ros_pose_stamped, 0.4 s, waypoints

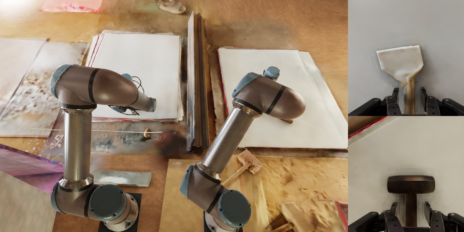R 709 -522 27, 0 0 -100, 88 -48 0, 50. L 664 305 48, 23 11 -97, 43 -90 0, 41. Camera -138 -9 1108, 56 2 -83, 5 -100 1
right_pose: {position: {x: 0.7089, y: -0.5217, z: 0.0265}, orientation: {x: 0.859, y: 0.512, z: 0.000, w: 0.000}}
right_gripper: {position: 0.0502}
left_pose: {position: {x: 0.6640, y: 0.3050, z: 0.0482}, orientation: {x: -0.967, y: -0.218, z: -0.125, w: 0.030}}
left_gripper: {position: 0.0413}

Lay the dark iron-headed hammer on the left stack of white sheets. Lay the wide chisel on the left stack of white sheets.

right_pose: {position: {x: 0.7089, y: -0.5216, z: 0.0248}, orientation: {x: 0.859, y: 0.513, z: 0.000, w: 0.001}}
right_gripper: {position: 0.0092}
left_pose: {position: {x: 0.6629, y: 0.3046, z: 0.0440}, orientation: {x: -0.968, y: -0.217, z: -0.124, w: 0.031}}
left_gripper: {position: 0.0017}
